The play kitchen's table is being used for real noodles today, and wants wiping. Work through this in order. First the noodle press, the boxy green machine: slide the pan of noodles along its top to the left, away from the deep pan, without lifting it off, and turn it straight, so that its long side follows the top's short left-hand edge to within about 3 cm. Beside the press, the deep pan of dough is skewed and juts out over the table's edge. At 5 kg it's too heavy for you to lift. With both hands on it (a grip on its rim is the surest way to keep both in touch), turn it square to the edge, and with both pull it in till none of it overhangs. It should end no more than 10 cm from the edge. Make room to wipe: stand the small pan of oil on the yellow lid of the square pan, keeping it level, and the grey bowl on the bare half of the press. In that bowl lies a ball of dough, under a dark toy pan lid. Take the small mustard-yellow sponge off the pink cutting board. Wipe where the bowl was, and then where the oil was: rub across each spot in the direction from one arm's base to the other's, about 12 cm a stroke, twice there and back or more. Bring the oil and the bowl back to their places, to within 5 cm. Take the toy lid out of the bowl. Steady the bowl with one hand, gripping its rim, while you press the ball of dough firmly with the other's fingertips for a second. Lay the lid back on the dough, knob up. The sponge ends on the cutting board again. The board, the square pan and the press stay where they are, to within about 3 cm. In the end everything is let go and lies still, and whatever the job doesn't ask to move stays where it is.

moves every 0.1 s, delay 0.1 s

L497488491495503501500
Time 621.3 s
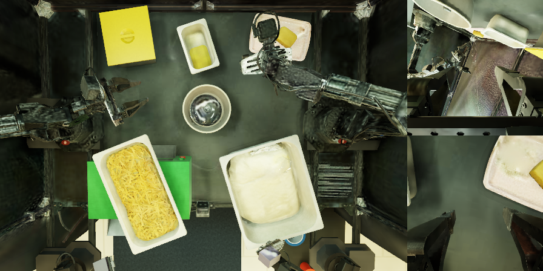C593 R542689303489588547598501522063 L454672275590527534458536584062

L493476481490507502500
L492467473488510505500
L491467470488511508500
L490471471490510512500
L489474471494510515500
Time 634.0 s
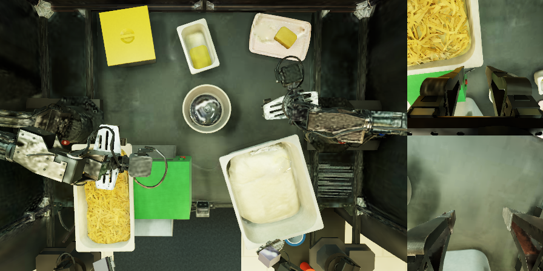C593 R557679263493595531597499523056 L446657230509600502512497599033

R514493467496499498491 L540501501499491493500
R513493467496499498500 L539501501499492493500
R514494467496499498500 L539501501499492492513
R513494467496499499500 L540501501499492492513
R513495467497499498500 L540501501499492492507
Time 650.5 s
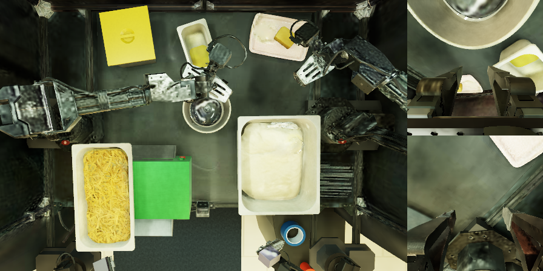C593 R580684290497600501578502562062 L508688285536589528416518551039

R494510542504494503500 L478498523496478495500
R495510542504495503500 L478500523496478495500
R496510542504495502500 L478500522496478495500
R495510542504494502500 L478500522496478495500
R495510542505494502500 L478500523496477495500
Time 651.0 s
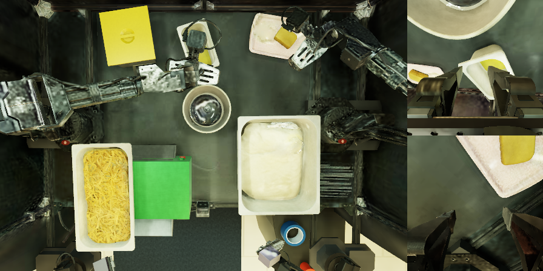C593 R578691304495600501571503570062 L497692295527591533404521520039

R495510543505494503500 L477501523496477496500
R496508540505495502500 L479501521496479496500
R497506536504496502500 L482500518497482496500
R498503532504497502500 L486498515498485496500
R499500523504498502500 L492496508499491497500
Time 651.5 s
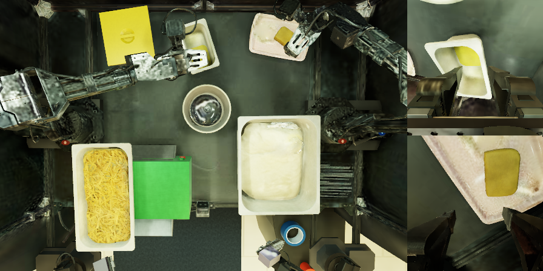C593 R577697315494600501565503576062 L488696304518592535403523492039

R499498521504499502500 L495494506499492497500
R499498521504498502500 L496495505499492496500
R499498521504499502500 L495495506499492496500
R500498520504499501500 L495495506499493497500
R500497519504499501500 L496495506499493497500
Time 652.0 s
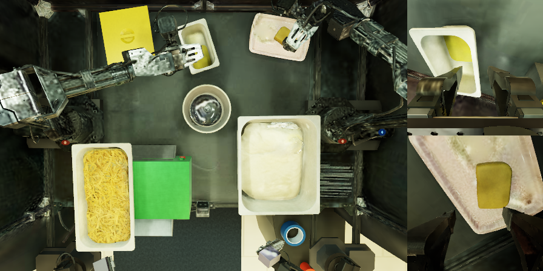C593 R576700320493600501562504578062 L484697307515593535405522480039

R500497518504499501500 L497495505499493496500
R500496519505499502500 L497496505499493496500
R500495518505499502500 L498496503499494497500
R501493515504500501500 L500495502500496497500
R501493513504501501500 L502495499500498497500
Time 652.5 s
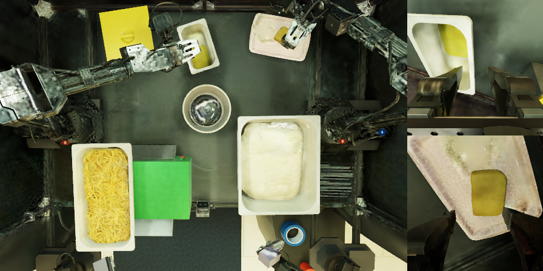C593 R576701322492600501560504580062 L482698309513593535406523474039

R501493511504501501500 L502495499500498497500
R501493511504501501500 L502494499500498497500
R501493511504501501500 L502494499500498497500
R501492511504501501500 L502494500
R501494509503500501500 L502496499
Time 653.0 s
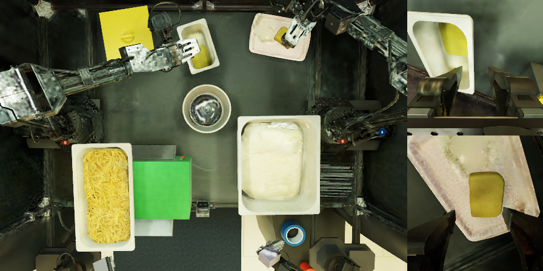C593 R576701324492600503560502580062 L482697309513593535407524473039

R501495505 L501498499
R500497503
R500497502
R500497501
R500498501
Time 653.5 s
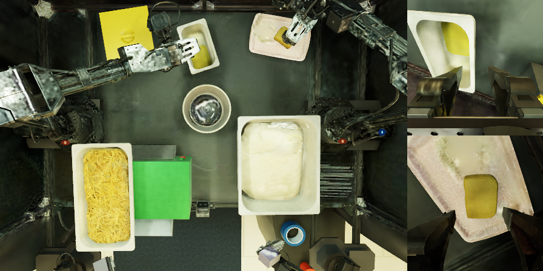C593 R576700325492600504561502579062 L482697309514593535407525472039

hold
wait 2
L502509503
L504518507
L503526510
L501531511
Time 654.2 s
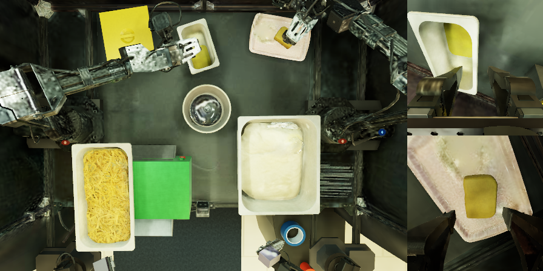C593 R576699326491600505561502579062 L484698310516592535408527473039

L501527511
L500524509
L500517506500500501482
L499511504500500501482
L498508503499500502490
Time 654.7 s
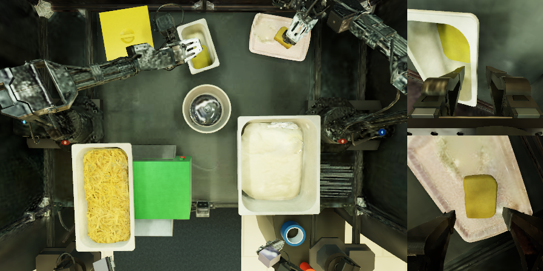C593 R576699326491600505561502579062 L485705312516592535408527473027

L497508502
L497508503
L498507503
L499505502500500501479
L501502501500500500479
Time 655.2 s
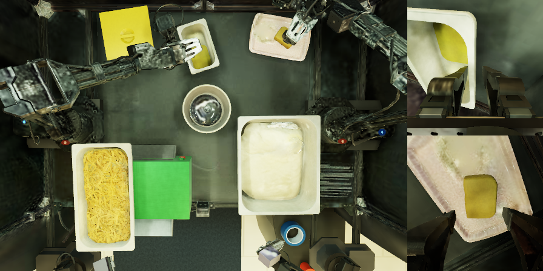C593 R576699326491599505561502579062 L484707313515593535407525472010

L500501501500500500491
hold
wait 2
L500490500
L499480501
L500469500
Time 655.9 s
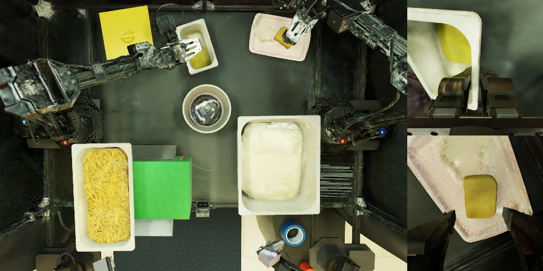C593 R576699326491599505561502579062 L483707313513593534407523472005

L503458500
L505463501502500497496
L506474501502500496496
L505484500501500497496
L505485500502500497496
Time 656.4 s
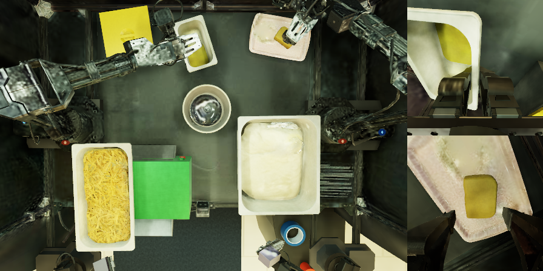C593 R576699326491599505561502579062 L483700313511594534407522471005

L505485500502500497496
L505486500502500496496
L504488499501500497496
L503493499
L502497499
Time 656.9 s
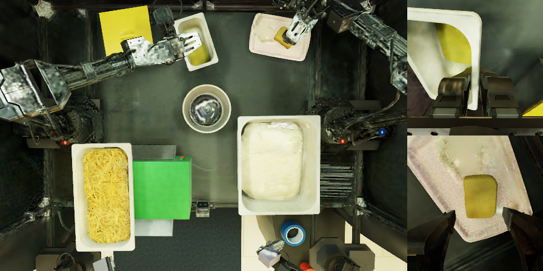C593 R576699326491599505561502579062 L484697314514593535407524472005

L502499499
L502499499
hold
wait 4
L487487502500501500496
L474475503500503500496
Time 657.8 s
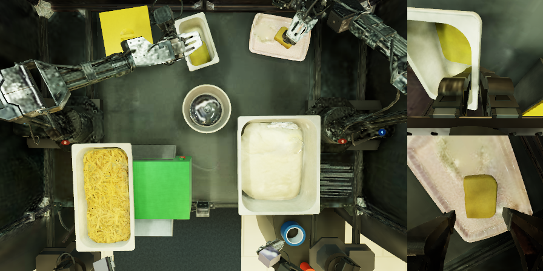C593 R576699326491599505561502579062 L484696313514593535407525472005

L462466505500504500496
L453467508499503501496
L455474507
L460481505499501502496
L463488504499502503496
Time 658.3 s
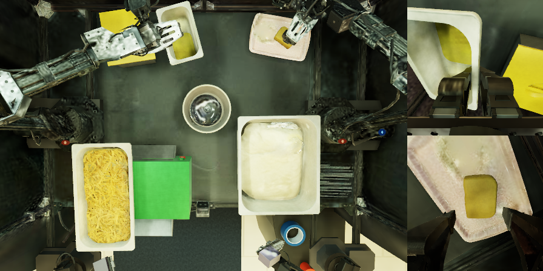C593 R576699326491599505561502579062 L469679315518592535407527477005

L464490504499502502496
L463492505499502502496
L462494505499502502496
L462499504498502503496
L461501504498502503496
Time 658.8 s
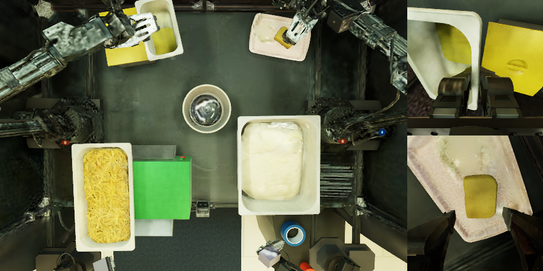C593 R576699326491599505561502579062 L455671317520592535406527482005

L461504504498502502496
L460506505498502502496
L461509505498501502496
L462510504498501502496
L462510504498502502496
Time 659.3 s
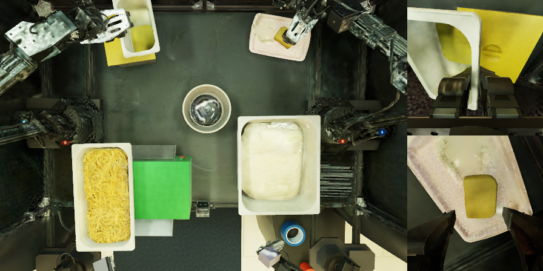C593 R576699326491599505561502579062 L440669318520592534405527485005

L462510504498502502496
L475511503
L480516502
L483521501497501501496
L481523501497501501496
